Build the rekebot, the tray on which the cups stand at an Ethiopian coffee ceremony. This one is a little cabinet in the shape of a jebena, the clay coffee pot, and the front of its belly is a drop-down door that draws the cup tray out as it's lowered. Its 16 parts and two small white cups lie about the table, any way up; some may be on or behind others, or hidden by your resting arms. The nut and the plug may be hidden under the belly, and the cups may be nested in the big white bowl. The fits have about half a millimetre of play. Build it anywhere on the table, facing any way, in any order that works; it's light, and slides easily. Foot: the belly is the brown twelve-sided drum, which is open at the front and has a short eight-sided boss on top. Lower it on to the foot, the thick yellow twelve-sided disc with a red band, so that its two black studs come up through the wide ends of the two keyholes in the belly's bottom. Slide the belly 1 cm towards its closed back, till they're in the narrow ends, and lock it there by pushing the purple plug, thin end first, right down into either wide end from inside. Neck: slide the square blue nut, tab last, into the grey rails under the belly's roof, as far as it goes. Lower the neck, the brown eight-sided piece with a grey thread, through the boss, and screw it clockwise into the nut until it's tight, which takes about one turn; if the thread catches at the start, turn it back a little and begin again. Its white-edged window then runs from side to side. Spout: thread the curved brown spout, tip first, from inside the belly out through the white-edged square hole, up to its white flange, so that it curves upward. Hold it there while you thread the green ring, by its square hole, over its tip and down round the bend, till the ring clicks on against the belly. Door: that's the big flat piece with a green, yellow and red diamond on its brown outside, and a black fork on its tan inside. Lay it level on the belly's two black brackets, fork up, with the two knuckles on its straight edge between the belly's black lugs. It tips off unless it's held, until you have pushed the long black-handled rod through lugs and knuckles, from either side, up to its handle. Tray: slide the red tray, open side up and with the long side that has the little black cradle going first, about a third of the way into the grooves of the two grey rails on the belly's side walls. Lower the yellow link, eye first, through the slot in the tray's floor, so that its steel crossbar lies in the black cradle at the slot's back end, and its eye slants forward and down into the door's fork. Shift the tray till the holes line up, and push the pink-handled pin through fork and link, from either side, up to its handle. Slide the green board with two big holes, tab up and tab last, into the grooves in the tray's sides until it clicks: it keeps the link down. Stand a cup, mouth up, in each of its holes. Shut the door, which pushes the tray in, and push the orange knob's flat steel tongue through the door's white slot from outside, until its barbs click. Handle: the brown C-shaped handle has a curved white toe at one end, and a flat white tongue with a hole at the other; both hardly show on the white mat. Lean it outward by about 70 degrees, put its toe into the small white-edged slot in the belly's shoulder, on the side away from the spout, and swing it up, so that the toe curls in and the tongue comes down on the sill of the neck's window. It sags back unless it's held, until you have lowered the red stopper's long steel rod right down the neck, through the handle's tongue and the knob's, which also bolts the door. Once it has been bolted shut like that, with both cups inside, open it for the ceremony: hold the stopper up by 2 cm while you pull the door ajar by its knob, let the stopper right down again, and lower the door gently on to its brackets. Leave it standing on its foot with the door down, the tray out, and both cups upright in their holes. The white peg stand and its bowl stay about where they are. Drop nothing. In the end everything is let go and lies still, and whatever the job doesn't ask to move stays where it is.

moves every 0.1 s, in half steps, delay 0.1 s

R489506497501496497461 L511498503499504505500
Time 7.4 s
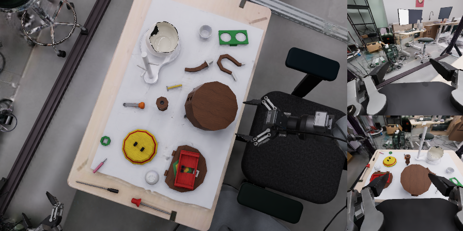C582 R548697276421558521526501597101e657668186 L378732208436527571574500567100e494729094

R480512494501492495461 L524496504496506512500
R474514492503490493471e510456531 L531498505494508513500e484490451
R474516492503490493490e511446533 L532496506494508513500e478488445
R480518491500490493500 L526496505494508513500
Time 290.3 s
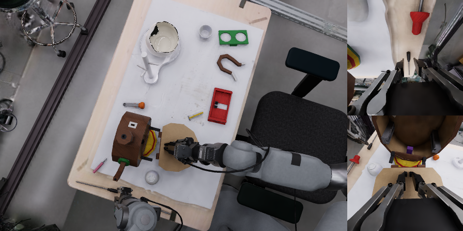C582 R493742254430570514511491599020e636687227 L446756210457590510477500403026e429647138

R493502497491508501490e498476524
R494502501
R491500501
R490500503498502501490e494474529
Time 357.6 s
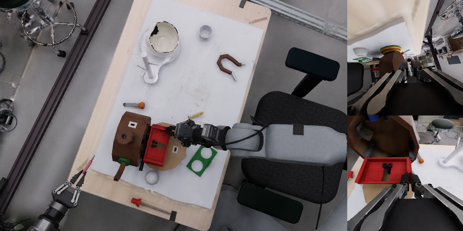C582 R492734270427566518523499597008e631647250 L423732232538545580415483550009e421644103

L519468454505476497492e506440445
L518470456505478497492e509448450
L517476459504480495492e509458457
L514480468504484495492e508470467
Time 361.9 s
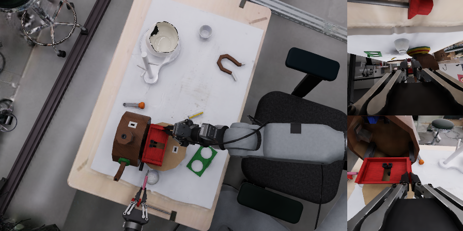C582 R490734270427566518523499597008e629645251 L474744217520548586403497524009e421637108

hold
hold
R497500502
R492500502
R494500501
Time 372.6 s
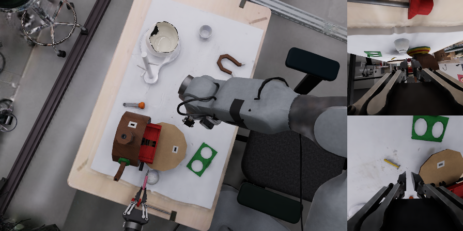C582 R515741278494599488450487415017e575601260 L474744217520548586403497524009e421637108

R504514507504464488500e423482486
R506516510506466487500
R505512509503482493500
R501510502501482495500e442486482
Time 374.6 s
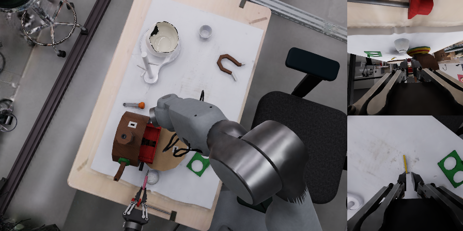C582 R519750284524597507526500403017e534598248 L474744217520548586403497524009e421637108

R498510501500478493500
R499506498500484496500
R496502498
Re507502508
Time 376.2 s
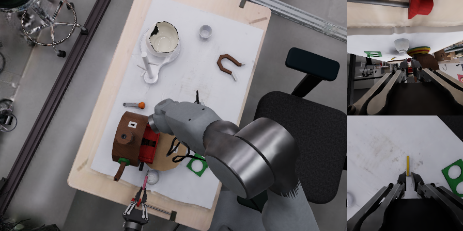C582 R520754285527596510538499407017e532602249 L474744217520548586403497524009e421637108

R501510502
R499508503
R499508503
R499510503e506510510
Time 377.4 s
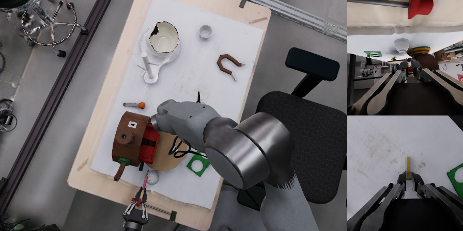C582 R521759285527596510538499407017e533606252 L474744217520548586403497524009e421637108

R497502502500502500482
R498500501500500500491
hold
R498500501500500500495
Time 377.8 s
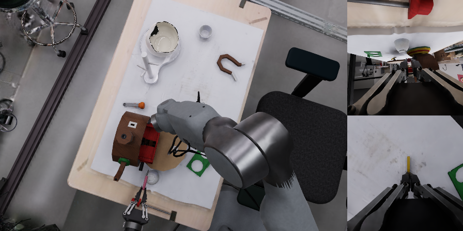C582 R521760285527596510537499407005e533606252 L474744217520548586403497524009e421637108

R500502500500500500495
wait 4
R498488501
R498476501
R498468501
R503468501
R503468501
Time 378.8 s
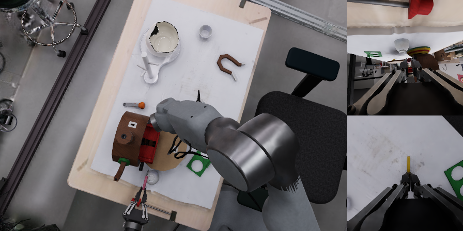C582 R520756285527596510537499407005e534603251 L474744217520548586403497524009e421637108

R503468501
R500470500
R500470500
R501468502
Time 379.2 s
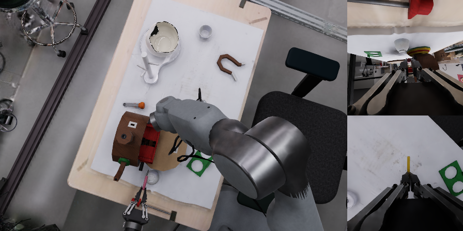C582 R520750285527596510537499407005e536599249 L474744217520548586403497524009e421637108

R503478501
R503490501
R503496498
R503498501
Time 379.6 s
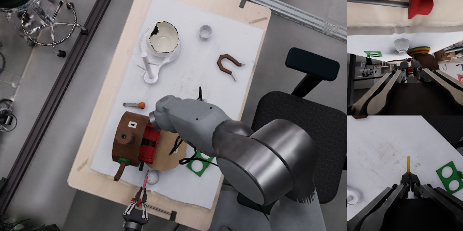C582 R521747285527596510537499407005e537596248 L474744217520548586403497524009e421637108

hold
R488486496500498504495e509486495
R456452482499496517495e528456481
R418410466495492531495e552424462
R400380451495488538495e573408446
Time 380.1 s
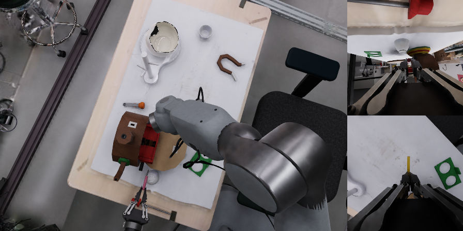C582 R515740283519598510539501408005e541590245 L474744217520548586403497524009e421637108

R404372442498486539495e583410440
R425386443497488534495e579426445
R456424459497492523495e554454462
R484468482501496509495e525482483
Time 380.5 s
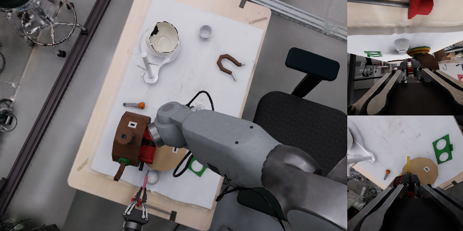C582 R497717273493599508545510411005e554575235 L474744217520548586403497524009e421637108

R498494492
hold
hold
hold
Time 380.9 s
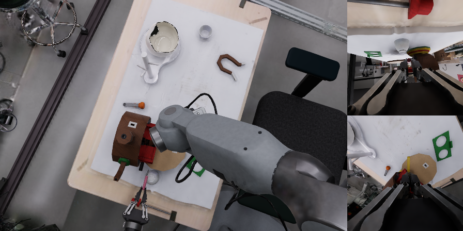C582 R496715271491599508546512412005e556573233 L474744217520548586403497524009e421637108

R495504491498500504495e501502502
R478520471491502512495e501506509
R457538444482506525495e499512517
R444548427477512535495e496518524
R439544423477520542495e497522525
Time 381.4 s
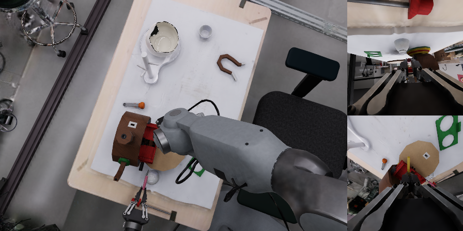C582 R488719264477597501541511410005e557575236 L474744217520548586403497524009e421637108

R438534432477532547495e496524528
R449524454478542544495e497526530
R468516482482550539495e497526530
R487510506488554533495e499524526
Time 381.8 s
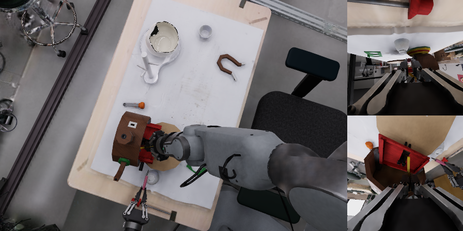C582 R473723254444583499512507401005e556580241 L474744217520548586403497524009e421637108

R510512520491550524495e499522522
R521512523493540516495e499518517
R518510515497526507495e499510510
R509506504498510501495e500504504
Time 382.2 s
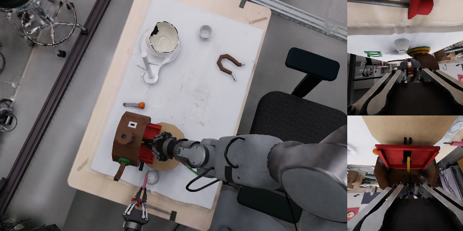C582 R474725259433572515479501402005e556584245 L474744217520548586403497524009e421637108

hold
hold
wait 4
R501506502
R501512502501500497495
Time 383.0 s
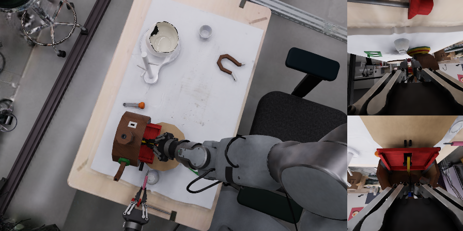C582 R475725259433572517476500403005e556584246 L474744217520548586403497524009e421637108

R501514502
R498512501500500496495e520518521
R500512500e526520524
R496508500
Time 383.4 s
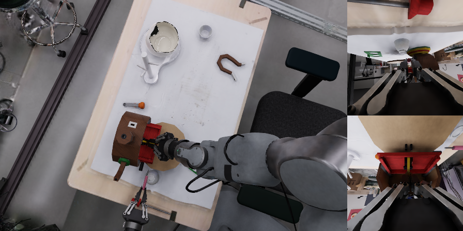C582 R475728259435574517476501403005e557586248 L474744217520548586403497524009e421637108

R499510498499500498495
R500508500
R498506501
R499508498500498496495e511508510
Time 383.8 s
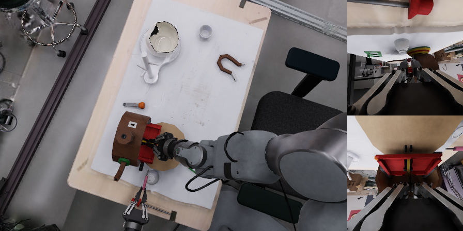C582 R475730259435574516476500403005e557588250 L474744217520548586403497524009e421637108

R499508498499498494495e512508509
R498506501499500494495
R498508501499500494495
R497506499
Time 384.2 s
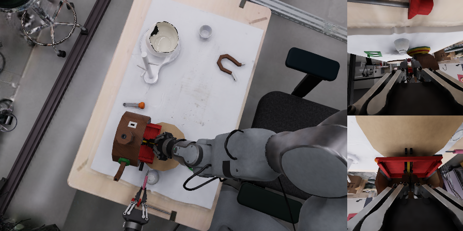C582 R475732259438577515476500403005e558589251 L474744217520548586403497524009e421637108

R500504500499500491495
R503506498498500485495
R496500500498498485495e497494495
R497502502496500486495e495496496
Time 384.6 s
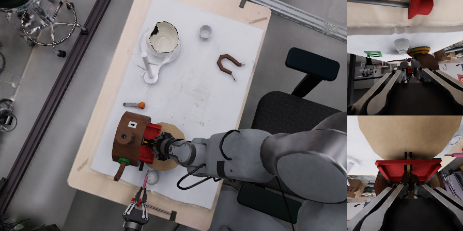C582 R476734258445582514476500403005e556588250 L474744217520548586403497524009e421637108

R494498501499500494495
R496496500
hold
hold
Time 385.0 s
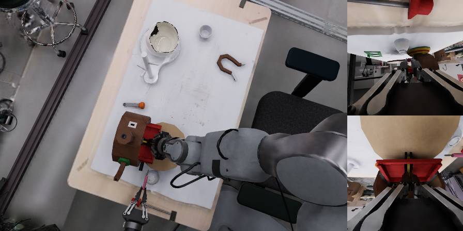C582 R476734259449585513476500403005e556588249 L474744217520548586403497524009e421637108

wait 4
R499504498
R497506499
R497506499499500498495
R496504500
R497504502
R500506504
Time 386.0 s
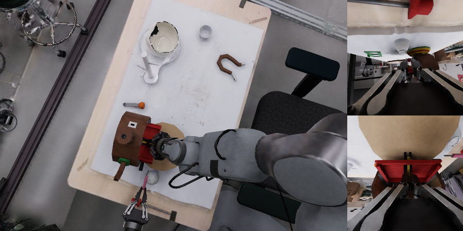C582 R475734258449585512477500403005e555588249 L474744217520548586403497524009e421637108

R500506504
R501506502
R501506502
R501504502
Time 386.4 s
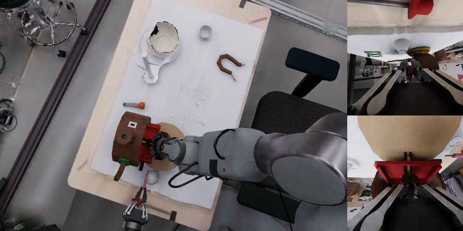C582 R475735258449585512477500403005e554589249 L474744217520548586403497524009e421637108

R501504502
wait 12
R498500501
R496500500
R497500502
R498500504
R498502504
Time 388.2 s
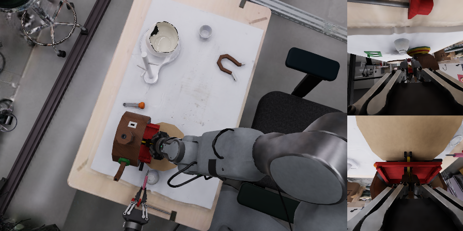C582 R474735259449585512477500403005e554589250 L474744217520548586403497524009e421637108

R496500500
hold
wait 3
R500498500499500498495
R502498499
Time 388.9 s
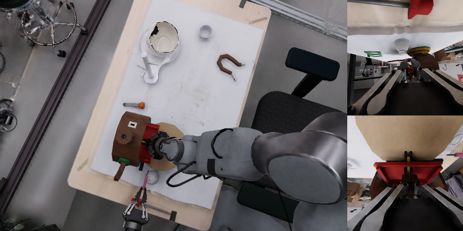C582 R474735259450586512477500403005e553589250 L474744217520548586403497524009e421637108

R497498499
hold
R497500502
R498500504
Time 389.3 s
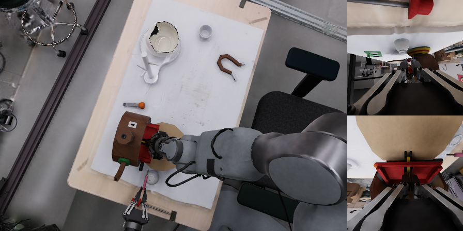C582 R474735259450586512477500403005e553589249 L474744217520548586403497524009e421637108

R497500502
R497500499
hold
hold
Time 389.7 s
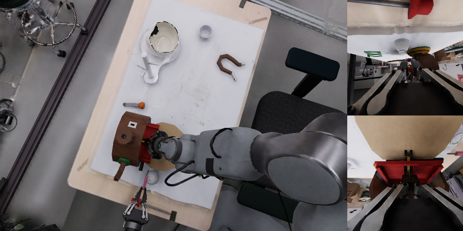C582 R473735259450586512477500403005e553589250 L474744217520548586403497524009e421637108

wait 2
R500504500
R498508501
R498510501
R498506501501500497495
R498504501501500502495
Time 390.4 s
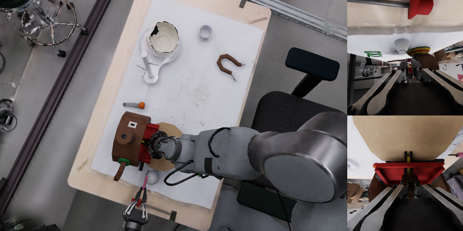C582 R473737259451586512477500403005e552590250 L474744217520548586403497524009e421637108

R497502502501500506495
R502504499501500506495
R502504499501500506495
R502504499501500506495
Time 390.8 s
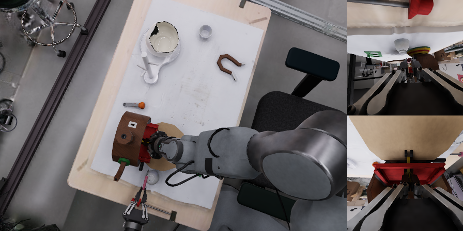C582 R472737259448584513477500403005e552591251 L474744217520548586403497524009e421637108

R503504498501500506495
R508504498
R512504497499502503495
R512502497
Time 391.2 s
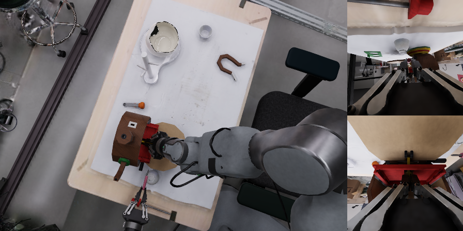C582 R473737259444582514477500403005e553592252 L474744217520548586403497524009e421637108

R512502497
R509500499
R506500499
R504500500
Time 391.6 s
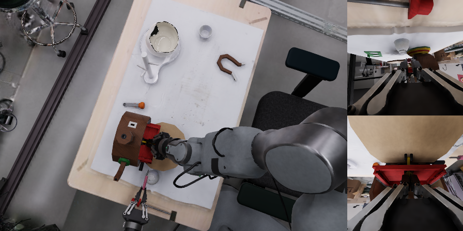C582 R474738259444582514476500403005e554592252 L474744217520548586403497524009e421637108

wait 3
R503500501501500502495 L503500512
L505500523
L504498530
L504498530
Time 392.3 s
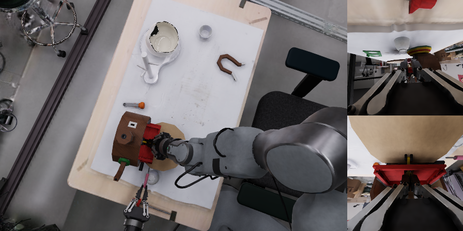C582 R475738259444581514477501403005e554592252 L475744220520548585403497524009e422637110

L503498524
L505500523
Re511506507 L503502524
Re511506507 L506500525
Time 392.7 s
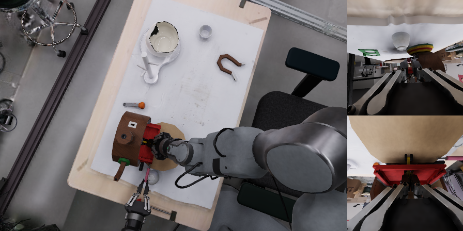C582 R475737259444581514477501403005e554592252 L476743225520548586403497524009e422638114

L505500523
L504500521
L501500518
L500500516
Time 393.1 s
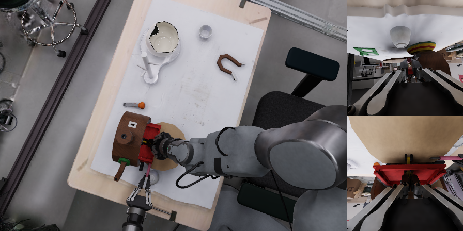C582 R475737259444581514476501403005e555593253 L477743229520548586403497524009e422639118

L502502515
L502502515
L501500513
L500500512
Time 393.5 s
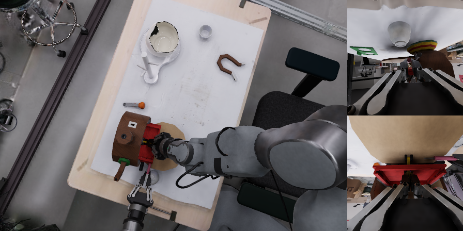C582 R475738259444581514476501403005e555593253 L477744232520548586403497524009e423640120

L502500511
L502502511
L502502511
L501502509
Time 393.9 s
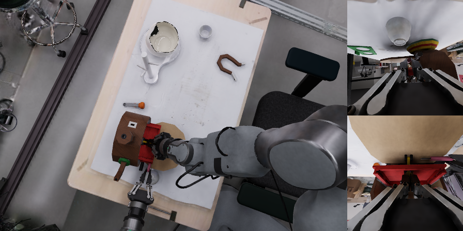C582 R475738259444581514476501403005e556593253 L478744234520548586403497524009e423640122

Re510504505 L500500507
Re510504505 L501500509
L502500511
L502502511
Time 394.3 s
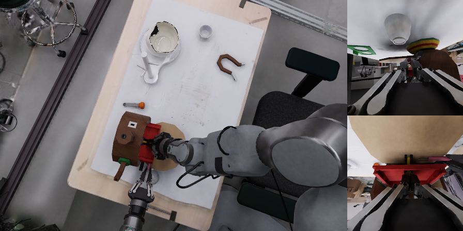C582 R475738259444581514476500403005e557594254 L478744236520548586403497524009e424641123

L501502509
L501502509
L501500506
hold
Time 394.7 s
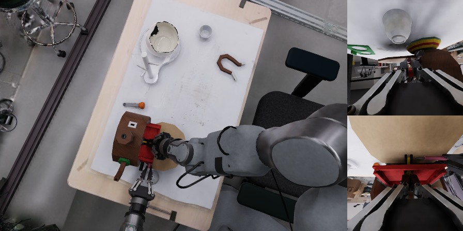C582 R475738259444581514476501403005e557594254 L478744237520548586403497524009e424641124

hold
hold
L501500509
L502500515502500499492
L502500511
